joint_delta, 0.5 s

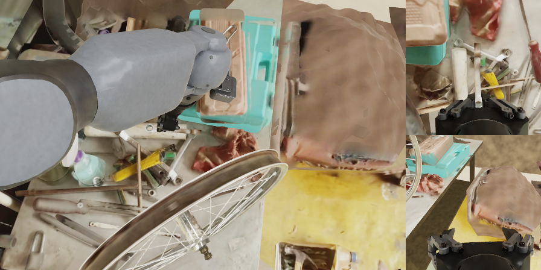R joints -117 71 72 135 23 -33 -37, 297 -343 133, 77 19 -61, 26 -97 3, 90. L joints 123 92 -56 -71 -69 42 53, 551 129 152, 0 32 -95, -100 -8 -3, 12. Camera 211 -10 911, 40 5 -91, 12 -99 0

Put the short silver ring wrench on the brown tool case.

L627500287718813478668488
